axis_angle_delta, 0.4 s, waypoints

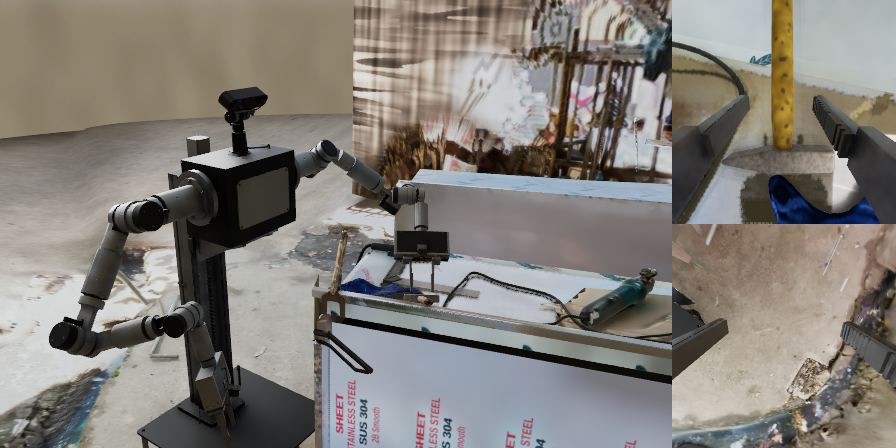R 405 -402 -145, 33 1 -95, 62 -76 21, 92. L 605 181 65, 39 -64 -66, -86 -52 -1, 52. Base. Camera 1305 -1207 819, -55 76 -34, 81 59 0

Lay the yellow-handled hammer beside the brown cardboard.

right position: 0.0 0.0 0.0
left position: 0.7 -1.3 -1.2; rotation: -0.49 -0.61 -0.62 0.2; gripper: 5.2
base: 0.0 0.0 0.0
